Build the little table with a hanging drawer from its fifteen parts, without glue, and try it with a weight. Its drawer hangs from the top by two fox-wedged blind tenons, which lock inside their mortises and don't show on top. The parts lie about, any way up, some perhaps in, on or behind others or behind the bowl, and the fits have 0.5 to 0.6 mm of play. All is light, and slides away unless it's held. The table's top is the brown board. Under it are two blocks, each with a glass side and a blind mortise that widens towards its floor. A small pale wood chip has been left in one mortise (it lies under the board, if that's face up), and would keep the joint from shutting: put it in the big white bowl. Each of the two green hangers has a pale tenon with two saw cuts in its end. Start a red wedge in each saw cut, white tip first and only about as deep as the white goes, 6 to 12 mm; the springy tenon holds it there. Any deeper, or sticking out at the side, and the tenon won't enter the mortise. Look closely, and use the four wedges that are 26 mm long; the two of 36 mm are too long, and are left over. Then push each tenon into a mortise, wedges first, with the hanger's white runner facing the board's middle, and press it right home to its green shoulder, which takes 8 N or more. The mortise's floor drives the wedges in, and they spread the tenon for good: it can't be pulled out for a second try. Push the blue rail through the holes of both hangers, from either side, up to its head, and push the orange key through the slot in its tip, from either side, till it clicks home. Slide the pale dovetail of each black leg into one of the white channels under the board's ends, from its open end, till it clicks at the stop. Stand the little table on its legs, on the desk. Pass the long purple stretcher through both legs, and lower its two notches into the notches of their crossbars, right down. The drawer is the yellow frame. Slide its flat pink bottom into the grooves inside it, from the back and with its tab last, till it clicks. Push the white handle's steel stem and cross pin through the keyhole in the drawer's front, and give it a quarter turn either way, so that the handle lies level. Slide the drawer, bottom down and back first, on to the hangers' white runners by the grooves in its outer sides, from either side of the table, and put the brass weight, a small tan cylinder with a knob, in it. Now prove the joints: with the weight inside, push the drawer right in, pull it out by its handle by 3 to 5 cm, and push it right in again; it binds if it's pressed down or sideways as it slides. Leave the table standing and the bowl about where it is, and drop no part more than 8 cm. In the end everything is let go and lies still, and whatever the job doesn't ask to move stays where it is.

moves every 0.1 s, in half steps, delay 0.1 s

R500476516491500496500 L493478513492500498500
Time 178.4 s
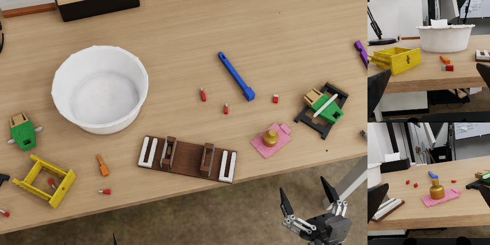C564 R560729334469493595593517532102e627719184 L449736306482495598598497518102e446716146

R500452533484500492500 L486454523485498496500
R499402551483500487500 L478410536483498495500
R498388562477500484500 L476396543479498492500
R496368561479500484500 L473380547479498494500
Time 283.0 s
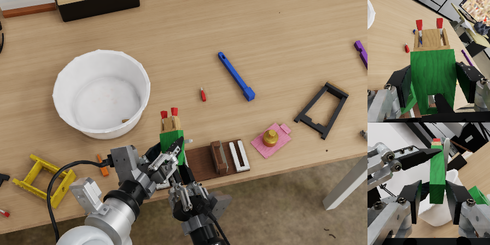C564 R493709339464492593566569531030e609720277 L494708347544534583574434487052e396660224

R497500518
R496500507e492528467
R497496503e491536456
R502504501498502501470
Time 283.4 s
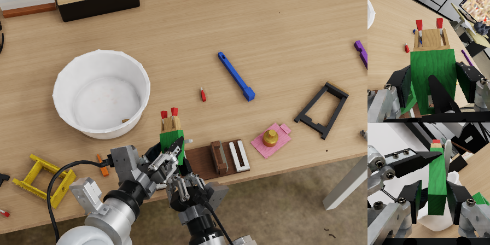C564 R492709342465492593566569531030e608723273 L494708347544534583574434487052e396660224

R500500500498502501470
R498498499499500502482
R498498499500500500484
R500498500500500500484
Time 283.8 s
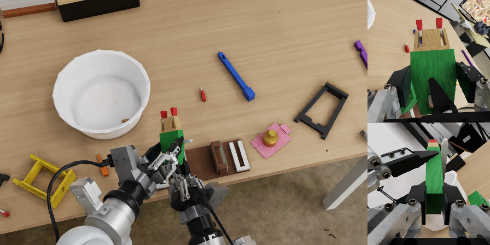C564 R492709342466493594566569529016e607726270 L494708347544534583574434487052e396660224

R500500500500500500484
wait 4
L500500500500500500515
L500500500500500500515
L500500500500500500513
hold
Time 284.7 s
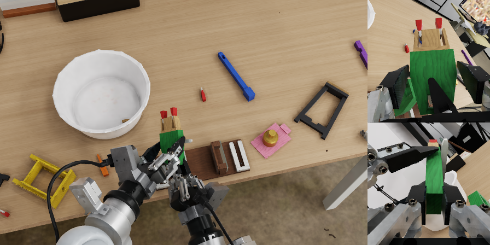C564 R492709342466493594566569529016e607726270 L494708347544534583574434487064e396660223

hold
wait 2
L484490473
L469478446
L467474444
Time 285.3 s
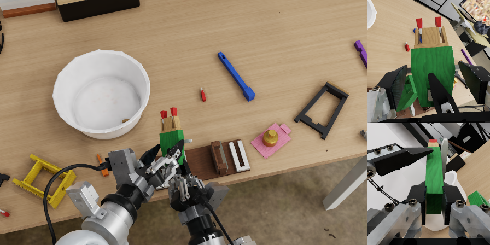C564 R492709342466493594566569529016e607726270 L492706343544534583574434487066e395659220

L476478450
L489488472
L496496493
hold
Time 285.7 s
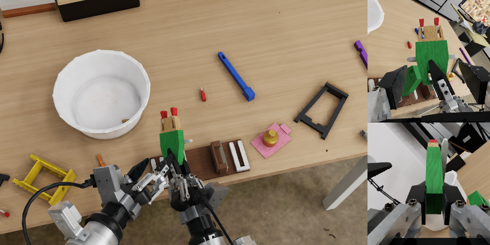C564 R492709342466493594566569529016e608725270 L488703335544534583574434487066e393657209

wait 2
R515496500508494486490
R529492499515486473490
R547486504523480459490e603442500
R550478505528476449490e615422497
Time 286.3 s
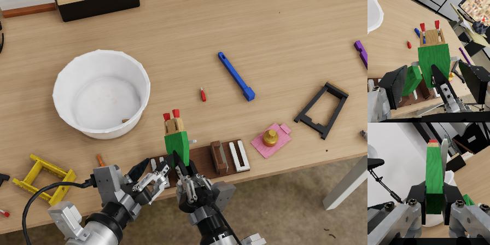C564 R495710342458492590573557539016e617720270 L488703335544534583574434487066e393657209

R556484508528476449490
R549482511528474449490
R548484515528474447490
R547484519528472449490
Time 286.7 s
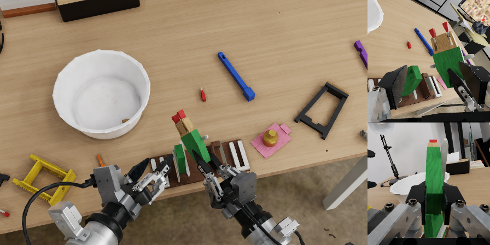C564 R505709343438496579577517561016e639701269 L488703335544534583574434487066e393657209

R546486522528472449490
R547486527528474449490
R543488532530474450490
R540488537530474450490e526446480
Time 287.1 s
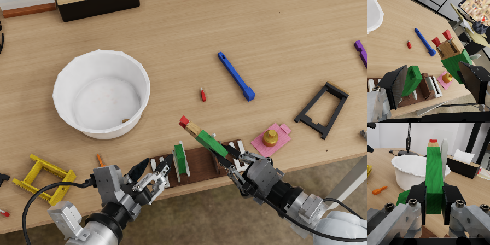C564 R512710344423510563560478577016e652681265 L488703335544534583574434487066e393657209

R537488541532474450490e515462490
R536482545531474452490
R529486545531474452490
R525484546533474453490
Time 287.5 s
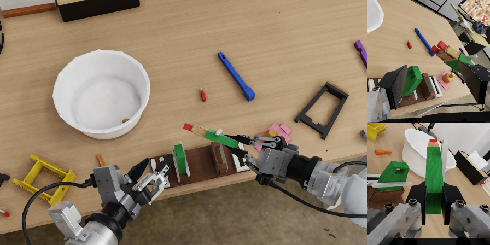C564 R518711349417529548527445579016e655673264 L488703335544534583574434487066e393657209

R518488540531474452490
R511486538531474452490
R503486534533472453490
R500488531533472453490
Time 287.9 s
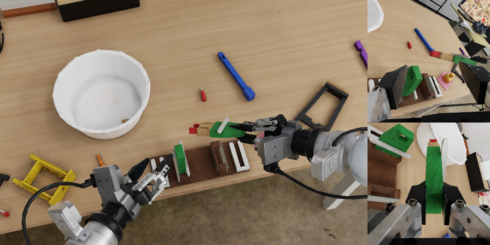C564 R521713354422549539486426566016e652670270 L487703335544534583574434487066e393657209

R498490524529472452490
R494488521529470452490
R491486518527470453490e455492554
R491490512525470453490e450490555
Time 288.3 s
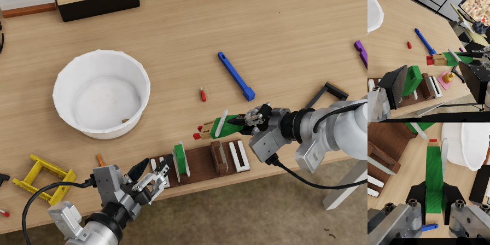C564 R521715357436569535445428543016e645667280 L487703335544534583574434487066e393657209

R488488505525468453490
R491488502521468452490
R491492496517468453490
R493494496517468453490
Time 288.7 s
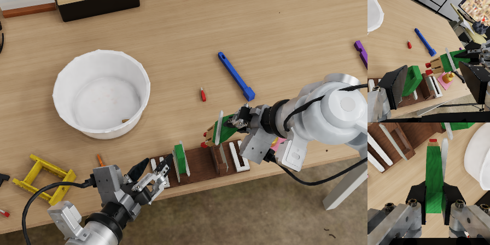C564 R520716356456584532415449516016e634664291 L487703335544534583574434487066e393657209

R494498492515466452490
R494500490510464453490
R493500494508470461490
R493498496507474467490e448436526
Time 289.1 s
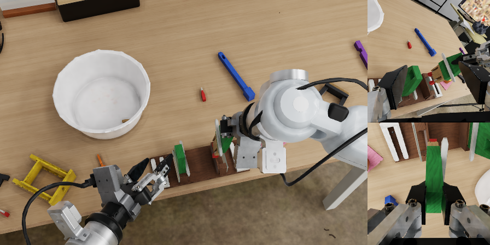C564 R520719353479593531402481489016e621657300 L487703335544534583574434487066e393657209

R494498498505480474490e459430516
R499494504506486479490
R503494505505494489490
R499492504e496480499
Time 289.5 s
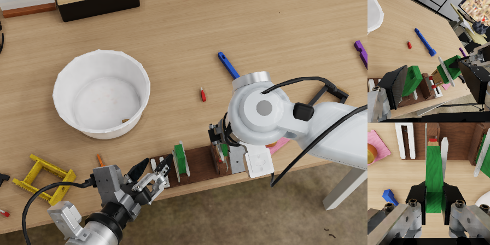C564 R519720351491595531403499476016e613649304 L487703335544534583574434487066e393657209

R502490507e503482497
R501488504
R499490504
R501490504
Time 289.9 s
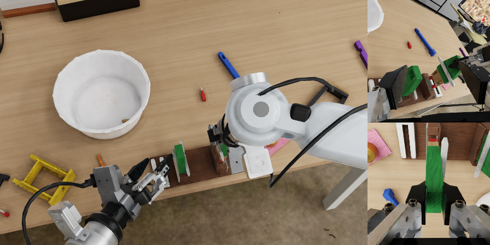C564 R519720352492595531403500476016e612647304 L487703335544534583574434487066e393657209

R499492502
R499496502
hold
hold
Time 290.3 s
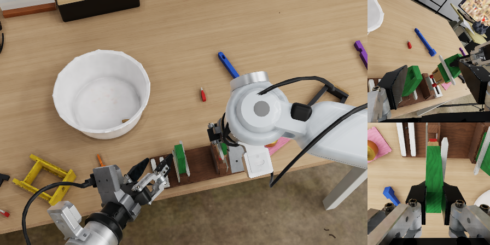C564 R519719352492594532403500476016e612646304 L487703335544534583574434487066e393657209

hold
R501506502
R501514502502502501490
R502516501e497472497
R502520494e495464497
R504508501
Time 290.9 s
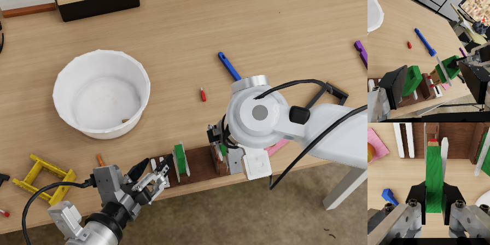C564 R519721352491594533403499477016e613644303 L487703335544534583574434487066e393657209

R500506500
R498506499e492474498
R498506499e491466496
hold
